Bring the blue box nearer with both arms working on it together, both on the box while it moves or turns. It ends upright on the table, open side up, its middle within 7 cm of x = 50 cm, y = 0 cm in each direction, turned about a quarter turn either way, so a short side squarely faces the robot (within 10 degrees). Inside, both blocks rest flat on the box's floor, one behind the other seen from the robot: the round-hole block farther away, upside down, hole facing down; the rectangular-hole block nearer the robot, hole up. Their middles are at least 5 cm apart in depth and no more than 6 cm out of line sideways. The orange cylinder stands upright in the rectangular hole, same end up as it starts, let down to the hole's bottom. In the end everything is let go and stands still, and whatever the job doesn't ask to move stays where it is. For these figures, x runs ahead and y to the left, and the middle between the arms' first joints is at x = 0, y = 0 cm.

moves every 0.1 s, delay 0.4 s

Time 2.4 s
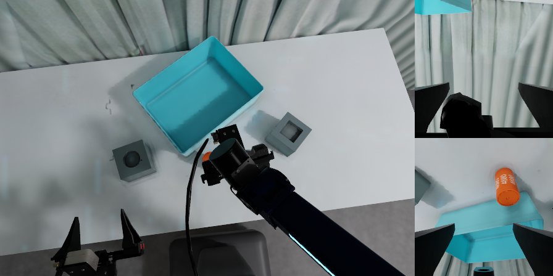C574 R513670287489588545405504470078 L444647254484508598402506483096

R490518500490499497500
R492516499491499497500
R496511499494499497500
R499511499495499498500
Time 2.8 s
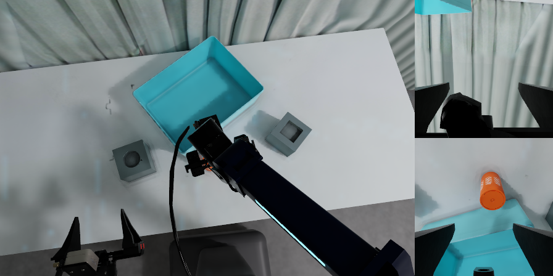C574 R504675291491595530406501467078 L444647254484508598402506483096

R499512499496499498500
R499513499496499498500
R499513498495499497500
R499513499495499498500
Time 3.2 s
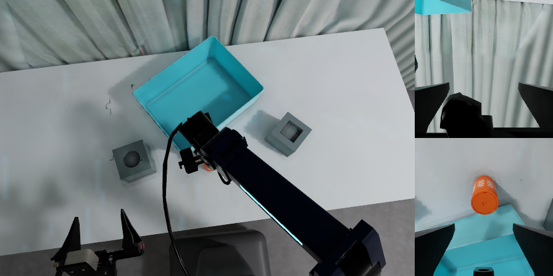C574 R501678291492597522406500466078 L444647254484508598402506483096

R499513499495499498500
R500510498497499498500
R501507498
R501506498
